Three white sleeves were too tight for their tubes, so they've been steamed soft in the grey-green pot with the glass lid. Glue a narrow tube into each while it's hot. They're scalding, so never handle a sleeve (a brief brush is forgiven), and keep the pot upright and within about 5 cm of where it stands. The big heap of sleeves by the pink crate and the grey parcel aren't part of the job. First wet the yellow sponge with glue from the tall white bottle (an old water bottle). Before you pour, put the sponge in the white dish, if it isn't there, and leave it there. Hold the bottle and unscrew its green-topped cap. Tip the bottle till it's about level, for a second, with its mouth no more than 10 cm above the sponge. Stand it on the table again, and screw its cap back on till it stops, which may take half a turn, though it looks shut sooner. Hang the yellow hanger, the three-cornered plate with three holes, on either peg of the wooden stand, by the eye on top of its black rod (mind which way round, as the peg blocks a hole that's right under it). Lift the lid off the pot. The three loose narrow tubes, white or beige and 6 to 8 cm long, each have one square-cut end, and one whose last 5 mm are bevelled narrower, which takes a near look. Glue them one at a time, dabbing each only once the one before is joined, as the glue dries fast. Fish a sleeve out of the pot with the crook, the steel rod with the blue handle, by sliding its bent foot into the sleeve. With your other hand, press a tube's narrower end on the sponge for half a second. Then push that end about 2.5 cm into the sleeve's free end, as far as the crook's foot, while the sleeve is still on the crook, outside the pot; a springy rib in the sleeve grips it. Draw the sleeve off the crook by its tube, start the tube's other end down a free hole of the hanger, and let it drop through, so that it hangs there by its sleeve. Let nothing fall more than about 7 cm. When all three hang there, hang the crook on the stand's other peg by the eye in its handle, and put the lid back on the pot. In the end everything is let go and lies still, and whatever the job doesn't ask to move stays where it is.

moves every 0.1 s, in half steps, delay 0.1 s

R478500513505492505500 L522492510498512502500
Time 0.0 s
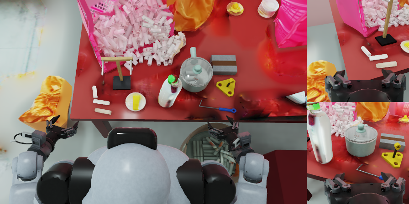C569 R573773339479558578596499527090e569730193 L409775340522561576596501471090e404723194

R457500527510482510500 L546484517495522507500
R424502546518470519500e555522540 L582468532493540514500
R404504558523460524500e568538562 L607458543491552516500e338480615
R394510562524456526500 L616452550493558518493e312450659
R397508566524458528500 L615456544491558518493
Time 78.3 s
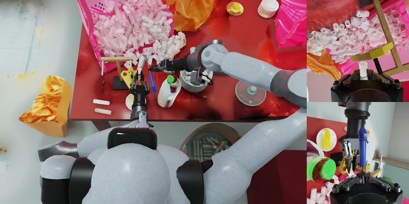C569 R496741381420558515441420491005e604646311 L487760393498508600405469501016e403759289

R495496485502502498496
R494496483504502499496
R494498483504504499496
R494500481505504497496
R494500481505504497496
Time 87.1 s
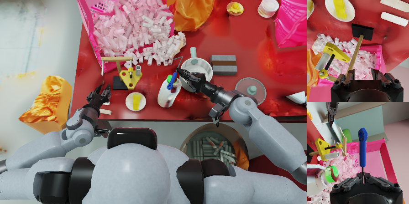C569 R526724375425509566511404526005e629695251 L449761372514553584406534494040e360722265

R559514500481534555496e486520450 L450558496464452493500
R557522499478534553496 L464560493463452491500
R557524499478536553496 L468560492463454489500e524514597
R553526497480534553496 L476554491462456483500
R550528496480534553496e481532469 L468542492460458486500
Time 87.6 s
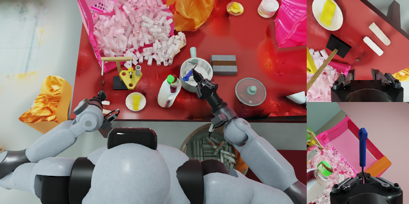C569 R542727376451491587563428528005e623706237 L440777368491580560423532445040e370736277

R550530496478534553496e478534472 L465534491460460482500e469390590
R546532495478532553496 L472526491461462477500
R548534494478534553496 L487520488463464469500
R545536493478534553496 L495514487462466465500
R541538492477532556496 L497510484464468462500e483472485
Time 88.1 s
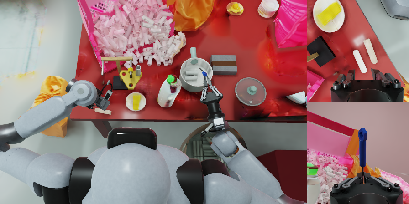C569 R557736376486494599595472512005e616718228 L437785362499597523452519414040e363717294

R541540492477530556496 L499508484463468461500e480468482
R537542490476528554496e439560463 L493506487469472468500
R534544489476528554496e434564467 L496506491474476471500
R534542489476528554496 L498506490480482480500
R531542490474528554496 L493506495487488486500e491480494
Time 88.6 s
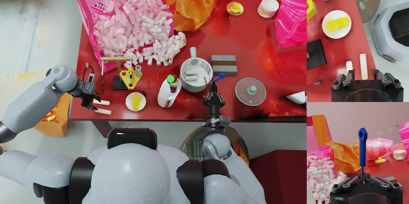C569 R568750373511518598597521485005e602732220 L439787357527596497477504403040e360713290

R526546487474526554496 L497504496494494493500e490474500
R522544487476522554496 L490504500
R518550486474520554496
R516550487475520556496
R510552488475518556496
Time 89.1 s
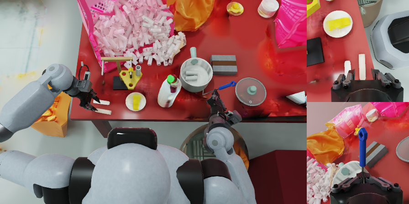C569 R573765369513549586570557457005e591743219 L439788356531595495480501402040e359710289

R506554489475516556496 Le495478507
R498556488475514558496 Le496476509
R493560487475512558496
R489564486475510558496
R485564487476510560496
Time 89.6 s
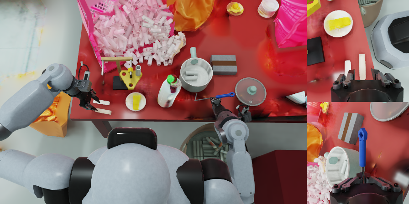C569 R569780365488570571527571435005e585751224 L438787356531595495481501402040e358708290

R485570487477508556496e503506514
R487576486477508550496e504504511 Le497480507
R498572490485504528496 Le497480507
R504564497496502509496
R500546498
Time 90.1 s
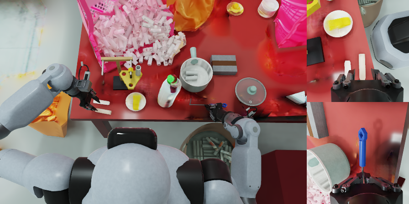C569 R566796363464571561497565424005e583753227 L439788356531595495481501402040e358706290

R497536495
R497520496
R497510496
R498502498
hold
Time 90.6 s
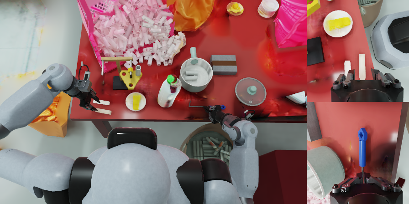C569 R566801362464570561496564424005e582754226 L439788356531595495481501402040e358706290

R498502498
hold
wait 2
R500502498500500498514
R500502498500500498514
R498500500500500500512
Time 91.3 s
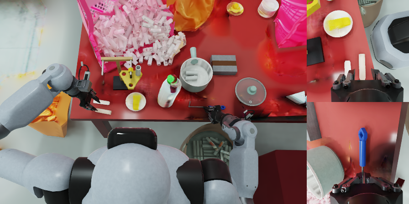C569 R566802362464571561497564423010e582754226 L439788356531595495481501402040e358705290

hold
R506490491
R511480483
R523466475504486491500
R529456472509472484500
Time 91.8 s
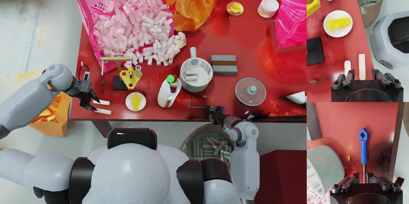C569 R566799360463571561498565424017e584752225 L439788356531595495481501402040e358705290

R533466481513456475500
R527480492516446470500e601426514
R529488500518444470505e607416523
R523496493516442468505
R519500494518444470505
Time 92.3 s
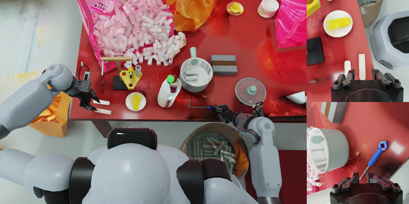C569 R572791358454571554543571444020e604735227 L439788356531595495481501402040e358705290

R518506490518440470500e626296578
R516516487519440472500e580342584
R516514491521442473500
R515510495522444477500
R514508499524444477500e524422577
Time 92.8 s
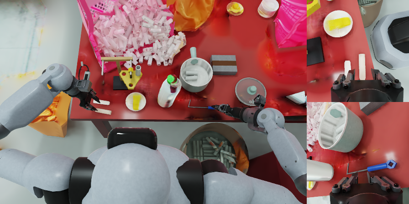C569 R575791357446573543578562493023e627699244 L439788356531595495481501402040e358705290

R517506505526444476500e522416585
R514510497524440477500
R516508501524442477505
R515506503524442477505
R515506501526442476505
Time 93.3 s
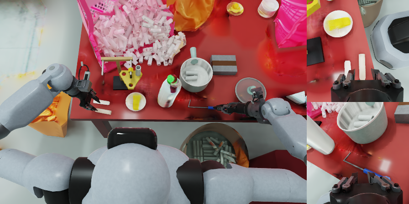C569 R578792358441575530577541548026e630684262 L439788356531595495481501402040e358705290

R515506501526444476500
R513506502524442479500
R511506504525440481500
R514508507522440485500e492488559
R513510505518438488500e489494566
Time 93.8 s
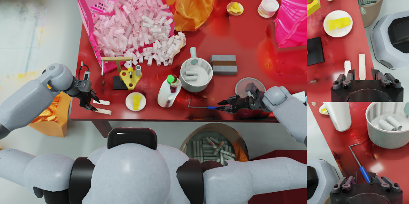C569 R580792358443580517544512589029e629676276 L439788356531595495481501402040e358705290

R513508514515444493500
R513506514511452496500
R514508509507466496505
R509506506505476497505
R505502503502488498500
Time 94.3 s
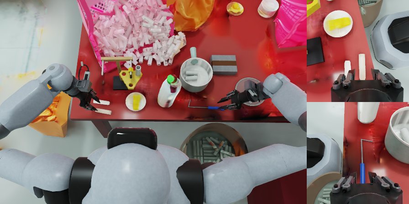C569 R582794360442582501503501600031e625675290 L439788356531595495481501402040e358705290

Re502508498
Re503508493
hold
hold
hold
